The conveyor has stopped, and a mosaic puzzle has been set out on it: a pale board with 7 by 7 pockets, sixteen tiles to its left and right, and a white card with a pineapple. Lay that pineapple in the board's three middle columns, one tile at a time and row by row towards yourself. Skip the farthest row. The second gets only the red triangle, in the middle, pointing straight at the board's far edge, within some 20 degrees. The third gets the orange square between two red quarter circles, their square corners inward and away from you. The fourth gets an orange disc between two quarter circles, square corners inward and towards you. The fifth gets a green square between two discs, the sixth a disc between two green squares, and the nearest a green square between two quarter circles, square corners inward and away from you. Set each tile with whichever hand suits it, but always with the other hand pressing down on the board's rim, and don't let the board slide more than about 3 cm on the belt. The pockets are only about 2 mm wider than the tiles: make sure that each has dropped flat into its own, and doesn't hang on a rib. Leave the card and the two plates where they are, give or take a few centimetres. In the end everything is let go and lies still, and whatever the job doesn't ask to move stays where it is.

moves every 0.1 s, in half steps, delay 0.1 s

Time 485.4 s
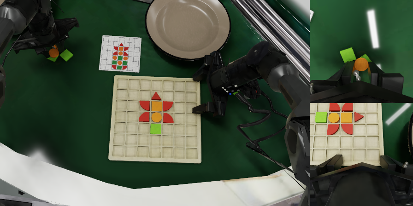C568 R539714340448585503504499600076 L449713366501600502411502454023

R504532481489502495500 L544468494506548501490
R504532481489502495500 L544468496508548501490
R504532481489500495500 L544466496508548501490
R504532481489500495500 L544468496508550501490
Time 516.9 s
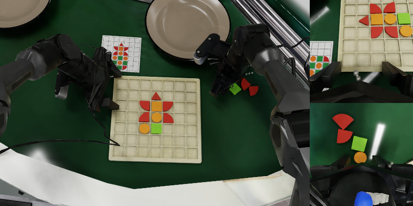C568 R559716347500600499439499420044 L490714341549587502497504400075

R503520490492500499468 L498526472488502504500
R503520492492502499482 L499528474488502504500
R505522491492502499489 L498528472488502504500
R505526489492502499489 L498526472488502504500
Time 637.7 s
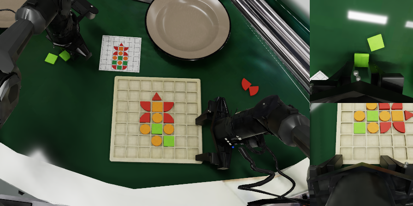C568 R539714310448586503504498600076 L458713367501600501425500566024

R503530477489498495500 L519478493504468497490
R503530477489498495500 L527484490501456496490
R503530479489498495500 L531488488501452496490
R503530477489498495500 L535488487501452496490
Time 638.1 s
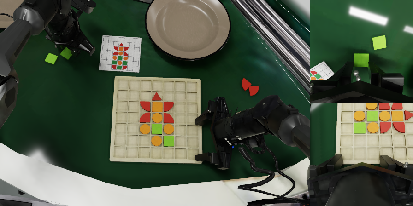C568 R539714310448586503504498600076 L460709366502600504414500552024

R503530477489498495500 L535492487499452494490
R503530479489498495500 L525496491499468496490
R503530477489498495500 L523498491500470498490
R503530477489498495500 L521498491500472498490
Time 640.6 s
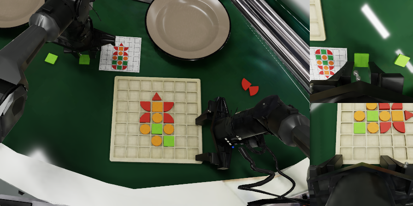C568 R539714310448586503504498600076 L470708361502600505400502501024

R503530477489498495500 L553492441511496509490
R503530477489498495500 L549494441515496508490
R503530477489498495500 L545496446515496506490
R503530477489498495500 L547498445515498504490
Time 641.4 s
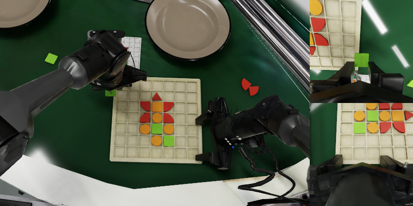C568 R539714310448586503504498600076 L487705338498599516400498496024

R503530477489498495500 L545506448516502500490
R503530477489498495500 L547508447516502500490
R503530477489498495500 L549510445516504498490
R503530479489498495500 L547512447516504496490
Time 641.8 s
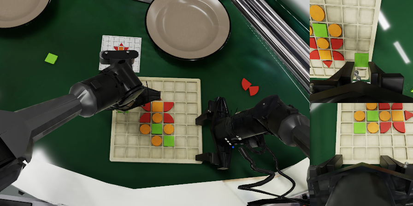C568 R539714310448586503504498600076 L495705328499597523400500496024

R503530477489498495500 L544512454514506496490
R503530477489498495500 L539512460512506496490
R503530477489498495500 L532510469512506496490
R503530477489498495500 L527510476510504497490
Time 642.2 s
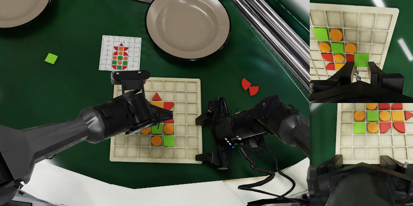C568 R539714310448586503504498600076 L502706319503596528400504497024

R503530477489498495500 L522510481510504499490
R503530479489498495500 L519510487508504501490
R503530477489498495500 L511516494507504505490
R503530477489498495500 L506520503503504510490
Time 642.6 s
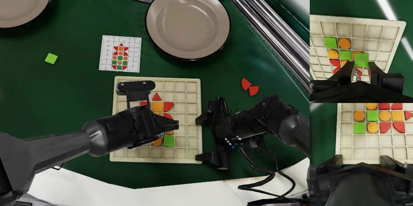C568 R539714310448586503504498600076 L505706314506595530400507497024

R503530477489498495500 L503526506502504512490
R503530477489498495500 L503530508502504516490
R503530477489498495500 L501530508502504516490
R503530479489498495500 L499524506502504514490
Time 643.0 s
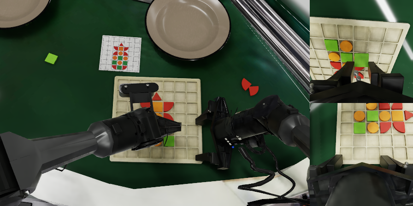C568 R539714310448586503504498600076 L507708314504595530400505497024

R503530477489498495500 L497516506502504512490
R503530477489498495500 L497512506503504510490
R503530477489498495500 L497512506503504510490
R503530477489498495500 L497512506503504510490
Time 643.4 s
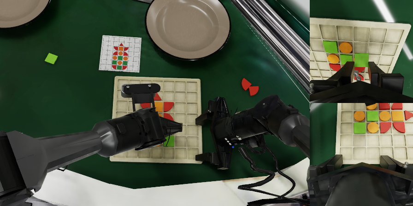C568 R539714310448586503504498600076 L507709314502596529400503497024

R503530479489498495500 L497512506503504510490
R503530477489498495500 L499512506503504508490
R503530477489498495500 L499514506503504508490
R503530477489498495500 L497514506503504508490
R503530477489498495500 L497514506503504508490
R503530477489498495500 L497514506503504508490
R503530479489498495500 L497514506503504508490
R503530477489498495500 L497514506503504508490
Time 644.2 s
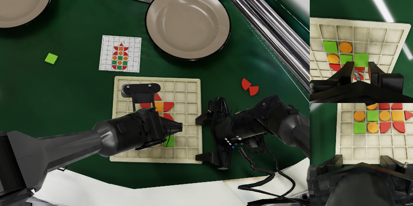C568 R539714310448586503504498600076 L507709314502596529400503497024

R503530477489498495500 L499510506503504508490
R503530477489498495500 L501504504503504506490
R503530479489498495500
R503530477489498495500
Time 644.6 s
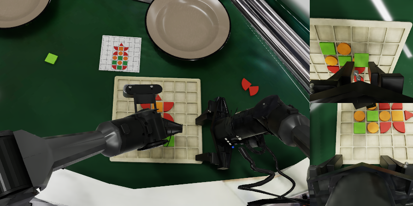C568 R539714310448586503504498600076 L507711315500595530400500499024

R503530477489498495500
R503530477489498495500
R503530479489498495500 L498508500
R503530477489498495500 L500518500498500502490
R503530477489498495500 L498522498497498504490
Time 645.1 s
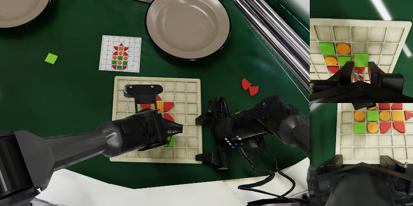C568 R539714310448586503504498600076 L506711315499595530400499499024

R503530477489498495500 L498522498
R503530477489498495500 L498518498496498503490
R503530477489498495500 L498516498
R503530479489498495500 L506514497498500500490
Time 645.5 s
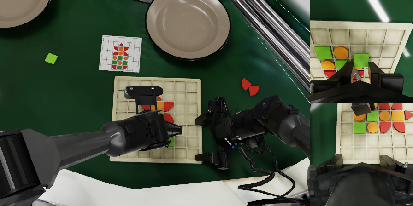C568 R539714310448586503504498600076 L506714315497596529400497499024

R503530477489498495500 L516512496
R503530477489498495500 L524512497500504498490
R503530477489498495500 L527512494
R503530479489498495500 L520510481498506498490
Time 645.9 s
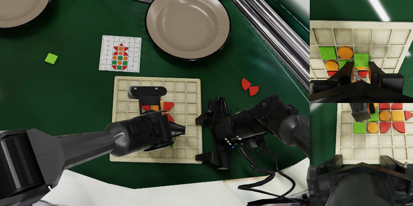C568 R539714310448586503504498600076 L508714315497595530400496500024

R503530479489498495500 L516510470498510500490
R503530477489498495500 L516508472498508498490
R503530477489498495500 L519506473497506496490
R503530477489498495500 L516508470497506494490
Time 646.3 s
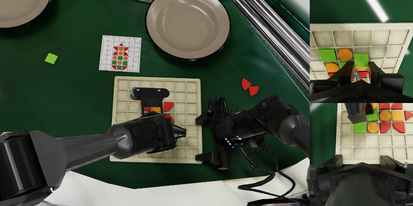C568 R539714310448586503504498600076 L508714314495595530400494502024

R503530479489498495500 L514510466496508497490
R503530477489498495500 L509512462496508497490
R503530477489498495500 L505514459494508499490
R503530479489498495500 L507512461494506497490
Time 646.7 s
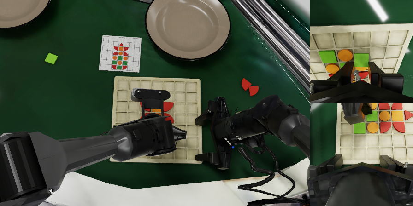C568 R539714310448586503503498600076 L508714314495595531400493504024

R503530479489498495500 L509508464494504497490
R505530479489500495500 L508512467494504497490
R505530479491500495500 L506514467494504499490
R505530479491500495500 L510512472494504497490
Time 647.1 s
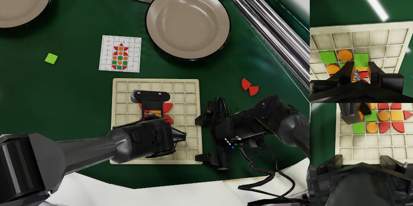C568 R539714309448585503503498600076 L508714313495595531400494505024

R505530479489500495500 L515510476496502497490
R505530479489500495500 L515510476496502497490
R505530479489500495500 L511508478495500495490
R505530479489500495500 L506506483495500495490
R505530479491500495500 L502504486495498495490
R505530479489500495500 L502506486495498495490
R505530479489500495500 L502506486495498495490
R505530479489500495500 L502506486496498497490
R505530479489500495500 L502506486496500497490
R505530479491500495500 L502506486494498497490
R505530479489500495500 L502506486496498497490
R505530479489500495500 L502506486496500497490
R505530479491500495500 L504506485496500497490
R505530479489500495500 L502506486496500497490
R505530479489500495500 L502506486496500497490
R506530481491500495500 L504506485496500497490
R505530479489500495500 L504506485496500497490
R505530479489500495500 L502506486496500497490
R506530481491500495500 L502506486496500497490
R505530479489500495500 L507510489496498497490
R505530479489500495500 L511514492494498497490
R505530479489500495500 L511512492496498497490
R505530479491500495500 L513508492495498495490
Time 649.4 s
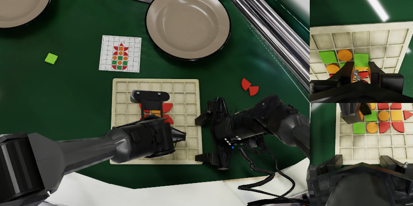C568 R539714309448585503503498600076 L508714313496595531400494504024

R505530479489500495500 L511510489496500497490
R506530481489500495500 L510514485
R505530479489500495500 L506514481496502499490
R505530479491500495500 L503514477
R506530481491500495500 L505512479494502499490
R505530479489500495500 L505512479496502497490
R505530479489500495500 L505514479494502499490
R505530479489500495500 L503516479
R505530479489500495500 L506514481
R505530479489500495500 L510512485496500497490
R506530481491500495500 L507510489
R506530481491500495500 L503510494496498497490
R505530479489500495500 L499508496496496497490
R505530479489500495500 L498506498495494495490
R505530479491500495500 L498506498496496497490
R505530479489500495500 L499508496496498497490
R505530479489500495500 L499508494
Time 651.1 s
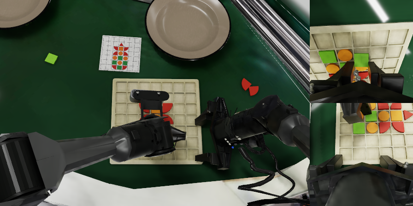C568 R539714309448585503503498600076 L508714313496595530400494503024

R505530479491500495500 L499506496
R505530479489500495500 L499508496
R506530481489500495500 L499508494
R505530479491500495500 L499506494
R505530479489500495500 L501506496
R505530479489500495500 L499508496
R505530479491500495500 L499506496
R505530479491500495500 L501506494
R505530479489500495500 L501506494
R505530479489500495500 L499508496
R505530479489500495500 L500490498499498494490
R505530479489500495500 L500472500503500494490
R505530479489500495500 L500464500505500491490
R505530479489500495500 L500460500505500489490
R505530479489500495500 L498466500503500490490
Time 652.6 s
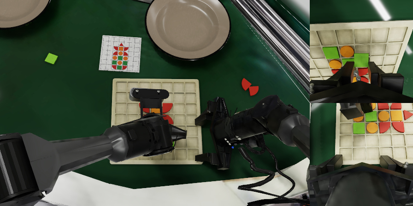C568 R539714309448585503503498600076 L508711313499595531400497503024

R505530479489500495500 L496472501503500492490
R506530481491500495500 L496482499
R505530479489500495500 L498490498
R505530479489500495500 L498494500
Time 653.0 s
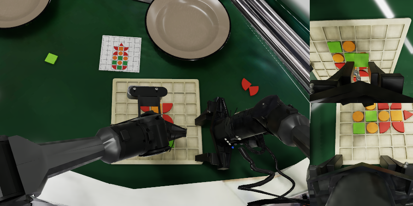C568 R539714309448585503503498600076 L508707313502594533400501503024

R506530481489500495500 L498496500
R505530479489500495500 L498496500
R505530479491500495500 L498496500
R505530479491500495500 L498496500
R505530479489500495500 L498496500
R505530479489500495500
R505530479491500495500
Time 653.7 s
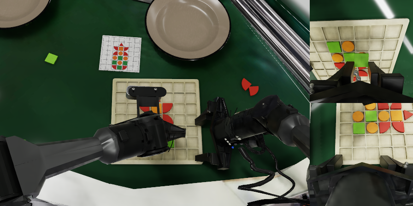C568 R539714309448585503503498600076 L508707313502594533400501503024

R506530481489500495500
R505530479489500495500
R505530479491500495500
R506530481491500495500 L483498524496498503490
R505530479489500495500 L464498549493496507490
R505530479489500495500 L456496560489496510490
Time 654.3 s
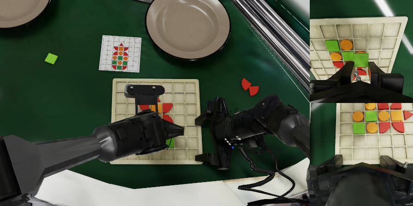C568 R539714309448585503503498600076 L506706315501595532400500503024

R505530479489500495500 L454496563487494508490
R505530479489500495500 L450500561485496508490
R505530479491500495500 L449504559485496508490
R505530479489500495500 L449504559485496506490
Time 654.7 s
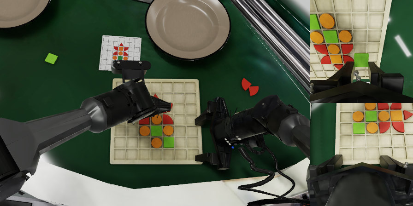C568 R539714309448585503503498600076 L498705327498596527400498501024

R505530479489500495500 L451506559484496504490
R506530481489500495500 L453506559484496504490
R505530479489500495500 L453506559484498502490
R505530479489500495500 L451506559482500500490
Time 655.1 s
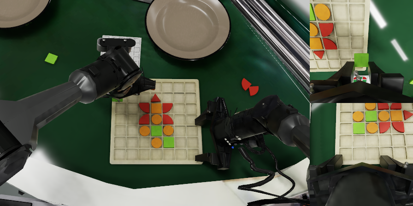C568 R539714309448585503503498600076 L490705338495598521400495499024

R505530479491500495500 L453506557484500498490
R505530479491500495500 L455508556483500496490
R505530479489500495500 L457508556485502494490
R505530479489500495500 L461508554487502494490
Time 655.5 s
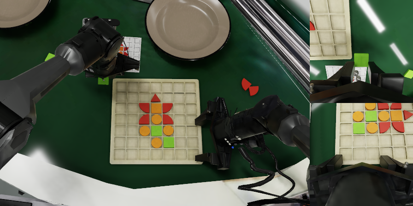C568 R539714309448585503503498600076 L481706349495599514400495499024

R506530481491500495500 L474504534489502493490
R505530479489500495500 L481504527491502493490
R505530479489500495500 L487502524493502493490
R505530479489500495500 L489502524493502493490
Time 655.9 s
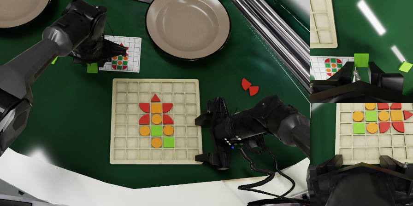C568 R539714309448585503503498600076 L474708357497599510400497501024

R505530479489500495500 L490500519493500493490
R505530479491500495500 L494498515493500493490
R505530479489500495500 L497498510495500493490
R505530479489500495500 L499498508495500493490
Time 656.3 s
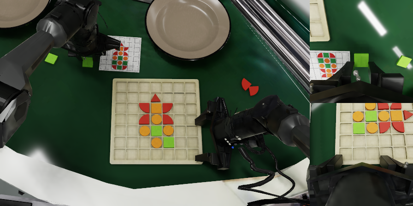C568 R539714309448585503503498600076 L471708361499600508400499503024

R506530481491500495500 L501496508495500493490
R506530481491500495500 L501496508495500493490
R505530479489500495500 L501496508497498492490
R505530479489500495500 L504494503497498494490
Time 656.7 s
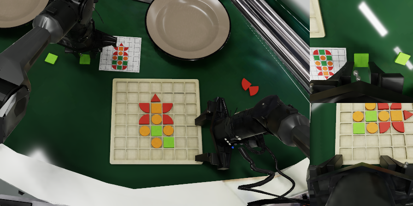C568 R539714309448585503503498600076 L469709363500600507400500504024

R505530479489500495500 L510494499497498494490
R505530479489500495500 L512494496497498494490
R505530479489500495500 L512494496497498494490
R506530481491500495500 L514494496497498494490
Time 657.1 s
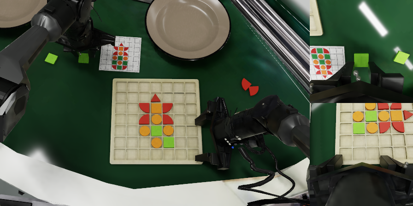C568 R539714309448585503503498600076 L469709364500600507400500503023

R505530479489500495500 L512494496497498494490
R505530479489500495500 L511492494497498494490
R505530479489500495500 L511492494497498494490
R506530481491500495500 L511492494497498494490
R505530479491500495500 L511492494497498494490
R505530479489500495500 L511492494497498494490
R506530481489500495500 L510494497
R505530479489500495500 L508494499
R505530479489500495500 L504496499
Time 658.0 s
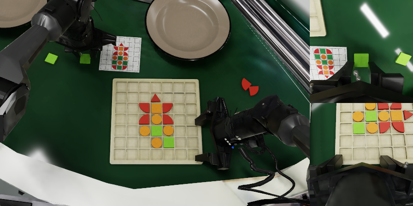C568 R539714309448585503503498600076 L470709363502600505400502503023

R505530479489500495500
R505530479491500495500
R505530479489500495500
R505530479489500495500
R505530479489500495500 L519496475502498502490
R505530479491500495500 L536492453505494505490
R505530479489500495500 L546490439507492507490
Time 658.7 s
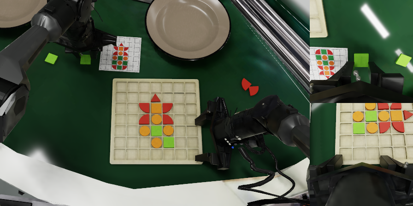C568 R539714309448585503503498600076 L471709361502600504400502501023

R505530479489500495500 L552490437513494506490
R505530479491500495500 L550492439515494506490
R505530479491500495500 L547494441515494506490
R505530479489500495500 L547496441517496504490
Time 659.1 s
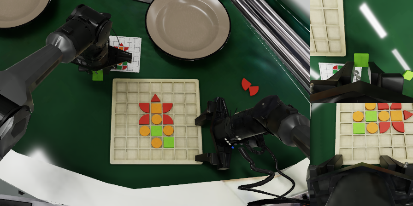C568 R539714309448585503503498600076 L479707349498600508400498498023

R505530479489500495500 L548498439516496502490
R505530479489500495500 L545500442516498502490
R506530481491500495500 L547502441516498500490
R506530481491500495500 L547506441516500500490
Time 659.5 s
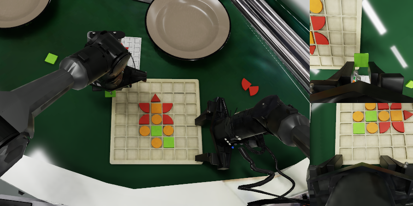C568 R539714309448585503503498600076 L487705338497599515400497495024

R505530479489500495500 L547506443516502498490
R505530479489500495500 L547508441516502496490
R505530479489500495500 L549510441518502496490
R505530479489500495500 L547510443516504496490
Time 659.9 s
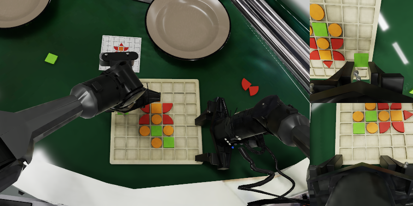C568 R539714309448585503503498600076 L495705327498598522400499495024

R506530481491500495500 L544512450515504494490
R505530479489500495500 L537512457513504494490
R505530479489500495500 L532512466511504494490
R505530479491500495500 L525510473509504495490
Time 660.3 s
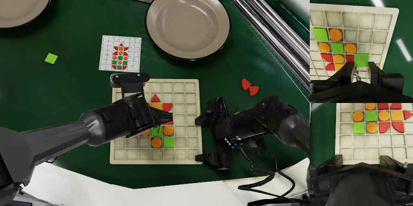C568 R539714309448585503503498600076 L502706317502596528400503495024

R505530479489500495500 L521510479508504497490
R505530479489500495500 L518510483508506499490
R505530479491500495500 L511508492506506499490
R505530479489500495500 L506514499504504503490
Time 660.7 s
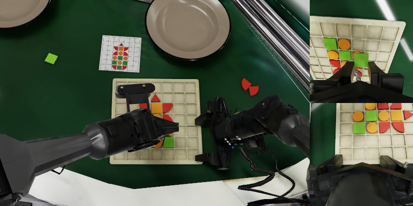C568 R539714309448585503503498600076 L505707313505595530400506496024

R505530479489500495500 L503520504503504508490
R505530479491500495500 L503524504502502512490
R505530479489500495500 L501530506502502514490
R505530479489500495500 L499528506502502516490
